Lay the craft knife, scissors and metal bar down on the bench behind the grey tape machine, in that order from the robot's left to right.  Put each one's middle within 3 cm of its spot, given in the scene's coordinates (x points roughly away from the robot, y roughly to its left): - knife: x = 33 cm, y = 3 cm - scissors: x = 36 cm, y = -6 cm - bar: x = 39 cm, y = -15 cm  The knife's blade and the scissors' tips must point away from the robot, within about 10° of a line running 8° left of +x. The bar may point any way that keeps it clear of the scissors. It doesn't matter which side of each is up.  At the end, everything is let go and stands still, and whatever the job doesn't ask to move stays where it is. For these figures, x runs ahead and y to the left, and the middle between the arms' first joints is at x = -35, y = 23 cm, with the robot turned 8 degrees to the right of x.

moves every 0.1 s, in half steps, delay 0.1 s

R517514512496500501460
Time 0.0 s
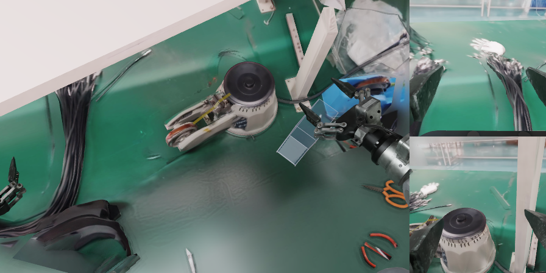C570 R556731360440525576578498563089e625745220 L390737324489528595599497513089e423747171

R536526525491500501460
R551536538487502500460e548464526
R551538542487504500468e560452530
R546540534488502498480
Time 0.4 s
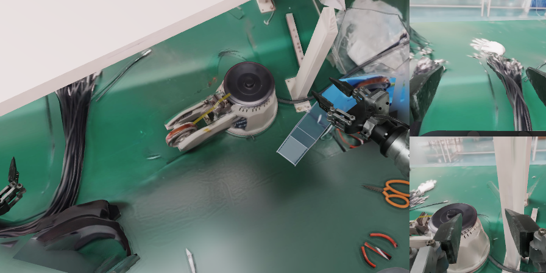C570 R562735365440528574578503562046e630743223 L390737324489528595599497513089e423747171

R543540535487502500489
R545542542485502499500e544458538
R546542547485502499500e553446545
R532536530491502497500
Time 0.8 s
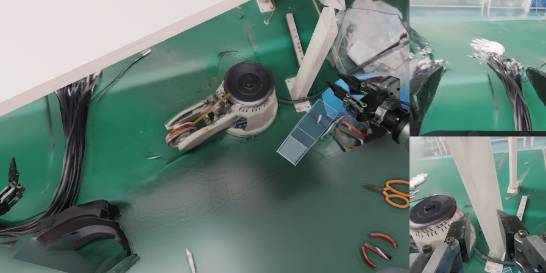C570 R570743373440535572579509561032e638736230 L390737324489528595599497513089e423747171

R527536532490504499500
R524542544485504501500e536456550
R530544554483504501500e544442565
R522538535489500496500
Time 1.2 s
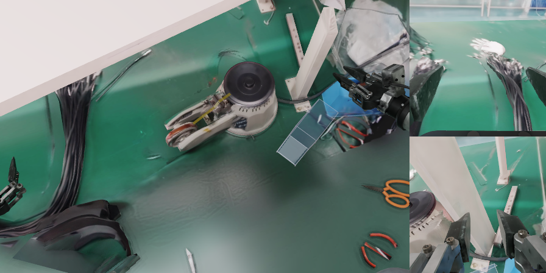C570 R576750381442541570580515558032e644729239 L390737324489528595599497513089e423747171

R515536539490502499500
R508540551485504499500e522456566
R510544560484506499500e526440580
R508532539491502497500
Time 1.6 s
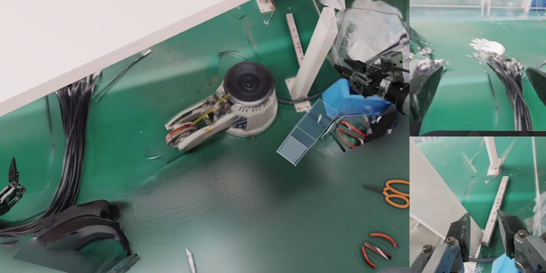C570 R579757390443547568582520554032e649721250 L390737324489528595599497513089e423747171

R502536539488502498500
R494542551485506499500e507448580
R494542561484506497500e506430597
R498534537489502496500
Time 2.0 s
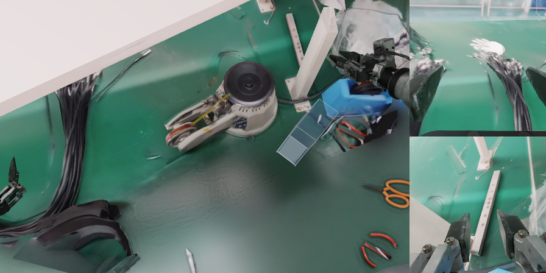C570 R578765400445553565583525549032e651712264 L390737324489528595599497513089e423747171

R495532540489504496500
R484540549482508496500e481476578
R488524542489504496500e482486561
R484520541489504496500
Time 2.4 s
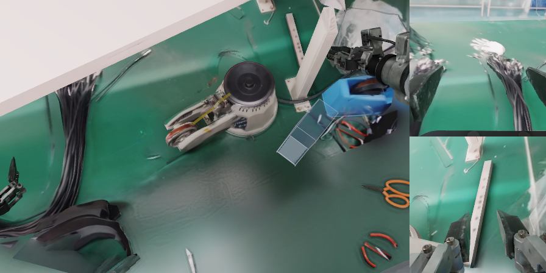C570 R576772409449561560586528543032e647708280 L390737324489528595599497513089e423747171

R477534545483508494500
R462524546484510499500
R461512542485510499500e460510563
R465512535484508497500e475464568
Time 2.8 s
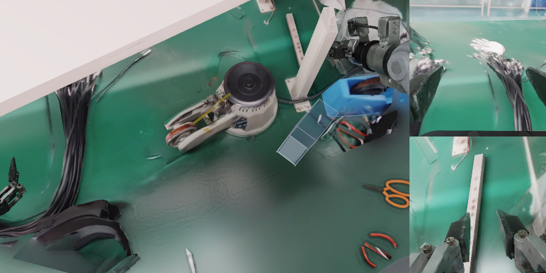C570 R572779415455570555589530535032e641716288 L390737324489528595599497513089e423747171

R478514529486506491500
R489506520494504494500
R487504513493504496500
R484512510489504494500e483464539
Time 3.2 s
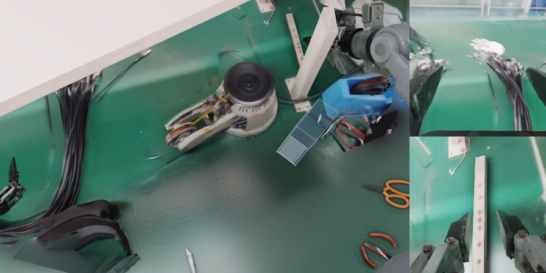C570 R568782420459576551591530528032e636710298 L390737324489528595599497513089e423747171

R484508511492502493500
R489502513495504496500
R486504510494504498500
R487508508493502496500
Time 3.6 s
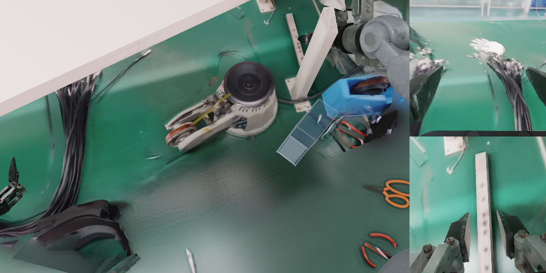C570 R565784421463580547593529523032e633705304 L390737324489528595599497513089e423747171

R492504506
R494502506497502497500
R492506506495504496500
R491504503
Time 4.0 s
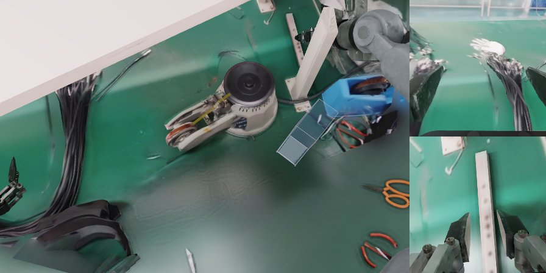C570 R564785422466582545594528520032e630702308 L390737324489528595599497513089e423747171

R495500503
Re498488506
Re499488504
hold
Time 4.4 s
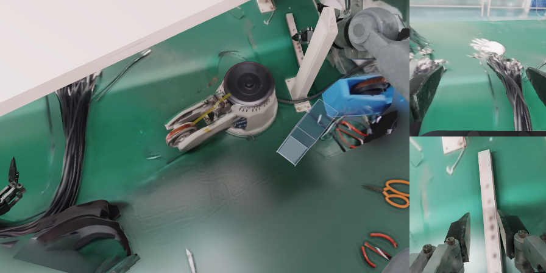C570 R562785423466583544594528520032e629701310 L390737324489528595599497513089e423747171

hold
hold
hold
hold
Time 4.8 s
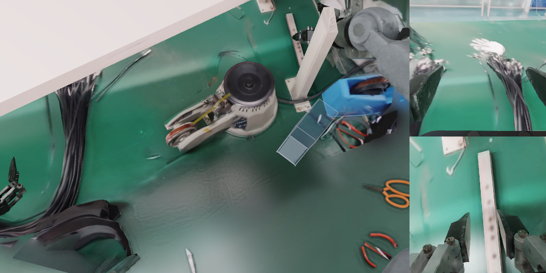C570 R563785423467583544594527520032e629700310 L390737324489528595599497513089e423747171

hold
hold
R499504502
R499510502500502500500
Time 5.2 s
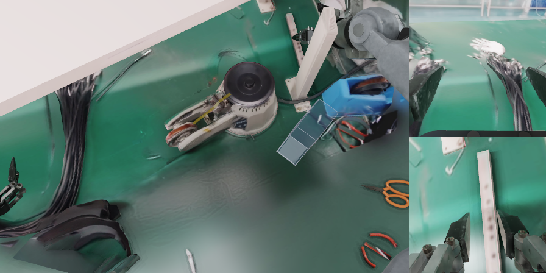C570 R563785423466583544594528520032e629700310 L390737324489528595599497513089e423747171

R499514502
R496518499498502499500
R497518497e495486509
R497518497e495482509
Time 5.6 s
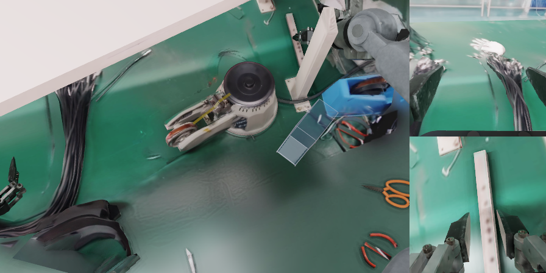C570 R562788423467583545594528518032e628700310 L390737324489528595599497513089e423747171

R501512498
R502512501
R498514499
R496514499
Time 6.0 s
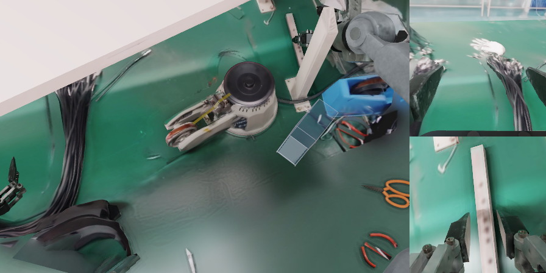C570 R563790424467583545594528518032e628698311 L390737324489528595599497513089e423747171

R497516497e493490508
R496518499e493486508
R500514500
R498510499
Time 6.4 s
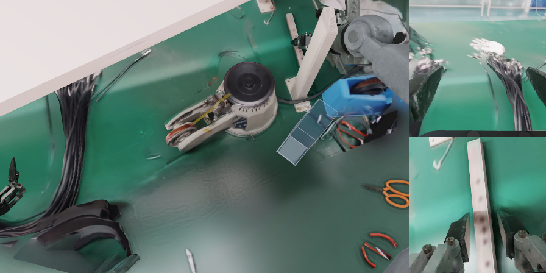C570 R563793423467583545594527518032e627698312 L390737324489528595599497513089e423747171

R496510499
R496512499
R497514497
R500500500
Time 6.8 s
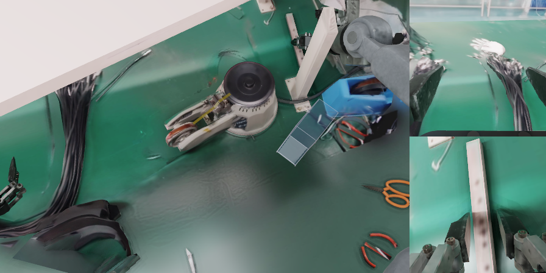C570 R563793424467583546594528518031e627698313 L390737324489528595599497513089e423747171

R500500500500500500500
hold
hold
hold
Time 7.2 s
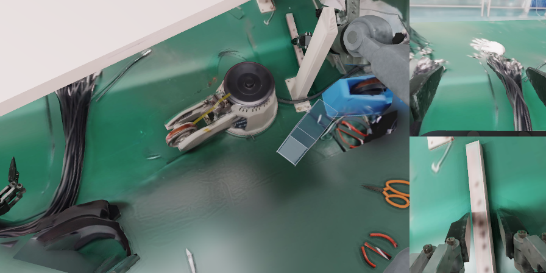C570 R563793424467583546594528518031e627698313 L390737324489528595599497513089e423747171

hold
R499502497500500500469
R499504497500500500469
R500502500500500500479
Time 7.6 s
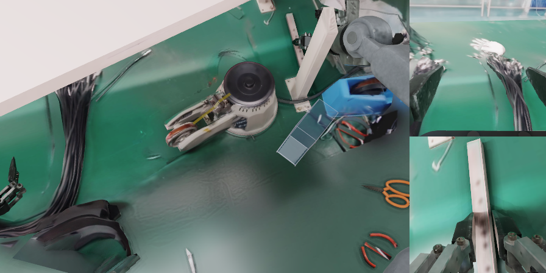C570 R562793424467583545594528518019e627698313 L390737324489528595599497513089e423747171

R502502501500500500481
R502502501500500500481
R502502501500500500481
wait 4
R507480504
R514456509
R522424524500506506490
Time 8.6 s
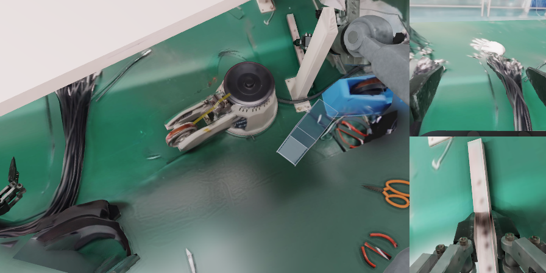C570 R564791423467584544594527518018e628697312 L390737324489528595599497513089e423747171

R521404539502512513482
R524402535503514516482
R528406524501514517482
R528416499499514516490
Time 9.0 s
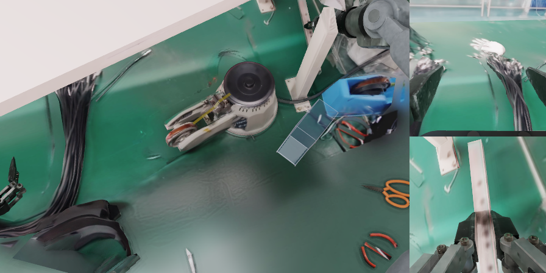C570 R569777427464581545593535510018e631693310 L390737324489528595599497513089e423747171

R525418483501514517490
R521430456499512516490
R519434441499510515490e554470433
R513446435500508513490
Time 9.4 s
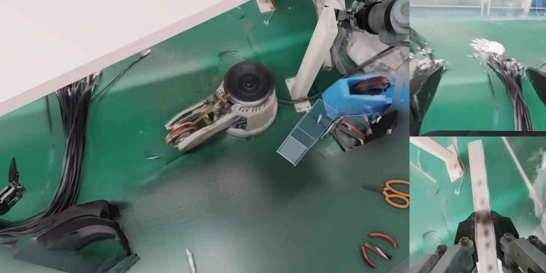C570 R575763419459578547588547499018e640689299 L390737324489528595599497513089e423747171

R509458434501506511490
R507466433499504508490
R503476459500502506490
R501476460500504506490
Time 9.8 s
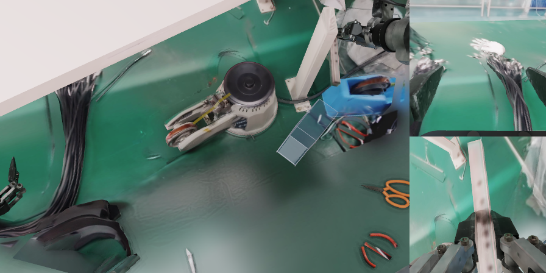C570 R577758408457577548586551496018e647685288 L390737324489528595599497513089e423747171

R499472445500504506490
R504470432500504506490
R499476458502502507490
R497478457503502505490
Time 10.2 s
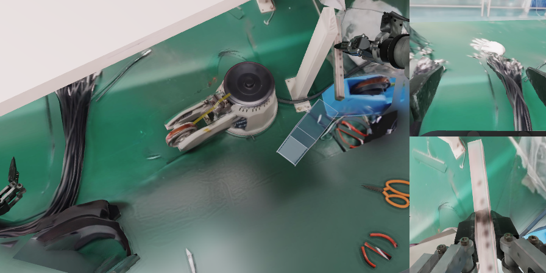C570 R579754396455575548584554493018e652682277 L390737324489528595599497513089e423747171

R495478444501504504490
R497480427498504506490
R496484454
R496486454501502504490
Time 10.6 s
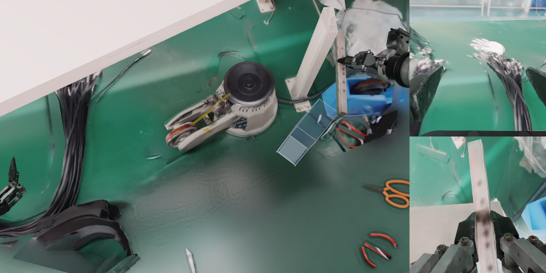C570 R578752384455575549582556490018e655679266 L390737324489528595599497513089e423747171

R492484442e507470447
R488484427499502504490e508462437
R491488451
R488488454499502504490
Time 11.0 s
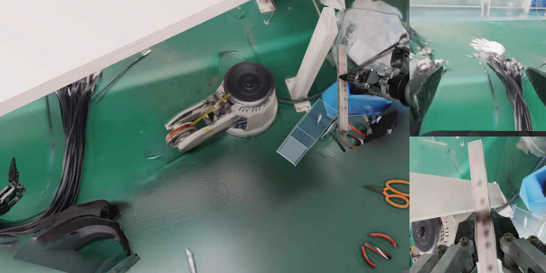C570 R577750374454574549581558488018e656675258 L390737324489528595599497513089e423747171

R483484444
R479484430501502504490
R483488455
R478488459499502502490
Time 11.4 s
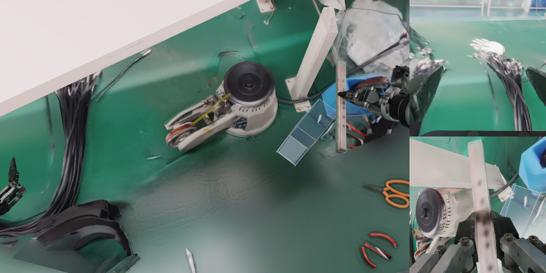C570 R575748361453574549579559486018e656671248 L390737324489528595599497513089e423747171

R468484449501504503490e496476467
R464482450e494474466
R456486454499502502490
R446482459
